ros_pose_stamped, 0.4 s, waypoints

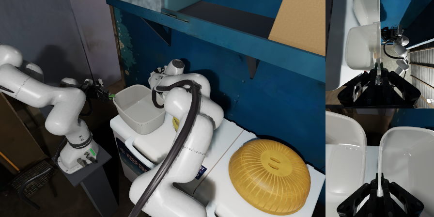R 578 248 136, 10 45 -89, 99 2 12, 12. L 324 441 145, 50 -87 -3, 2 -3 100, 13. Camera -192 -465 1014, 53 48 -70, 68 -74 0
right_pose: {position: {x: 0.5784, y: 0.2485, z: 0.1359}, orientation: {x: -0.669, y: -0.705, z: -0.200, w: 0.122}}
right_gripper: {position: 0.0120}
left_pose: {position: {x: 0.3242, y: 0.4410, z: 0.1453}, orientation: {x: 0.695, y: 0.184, z: 0.180, w: 0.671}}
left_gripper: {position: 0.0133}

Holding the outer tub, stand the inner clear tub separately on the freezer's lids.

right_pose: {position: {x: 0.5773, y: 0.2470, z: 0.1336}, orientation: {x: -0.671, y: -0.705, z: -0.199, w: 0.116}}
right_gripper: {position: 0.0276}
left_pose: {position: {x: 0.3248, y: 0.4413, z: 0.1456}, orientation: {x: 0.693, y: 0.184, z: 0.181, w: 0.673}}
left_gripper: {position: 0.0267}
